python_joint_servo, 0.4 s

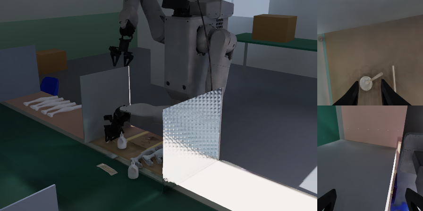R joints -21 -136 26 154 132 29 -29, 277 -316 383, 31 0 -95, -95 1 -31, 89. L joints 19 4 -43 -82 -45 24 70, 503 -185 15, 5 -51 -86, -97 19 -17, 29. Camera 1650 1199 868, -71 -62 -34, -66 75 0
right.servo_j([-0.369, -2.375, 0.451, 2.687, 2.301, 0.497, -0.510])
right.gripper.move(0.089)
left.servo_j([0.337, 0.063, -0.742, -1.437, -0.787, 0.425, 1.215])
left.gripper.move(0.029)

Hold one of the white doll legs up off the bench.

left.servo_j([0.351, 0.132, -0.712, -1.624, -0.789, 0.508, 1.340])
left.gripper.move(0.036)
